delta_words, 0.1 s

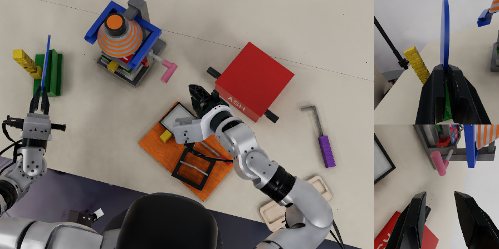R 14 786 256, -49 52 70, -16 -84 51, 31. L -313 795 265, 6 -6 100, 92 40 -3, 4. Camera 911, 0 97 23, 100 0 0

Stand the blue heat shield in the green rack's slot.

R left 29 down 17 away 12 tipaway 4 ccw 5 tipright 4 open 1 L left 3 up 4 away 7 tipnear 1 ccw 1 tipright 8 close 4
